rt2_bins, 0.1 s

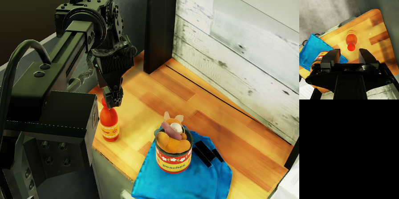R 266 172 133, 2 -2 -100, 50 86 0, 35. Camera -17 -142 621, 49 40 -77, 63 -77 0

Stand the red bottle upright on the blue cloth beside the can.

0 128 128 128 128 128 128 74
